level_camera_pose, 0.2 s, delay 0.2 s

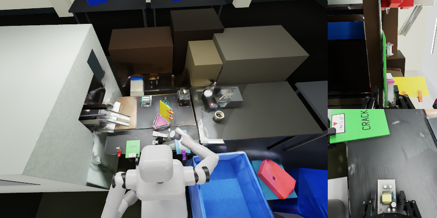R -87 1305 462, -66 75 6, 9 0 100, 47. L -259 1325 337, -8 0 100, 1 -100 0, 30. Camera 1330, -1 85 53, 100 2 0
R478826365434575506509500600047 L435831334492500600501400500030

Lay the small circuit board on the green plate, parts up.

R478826365433574506509500600000
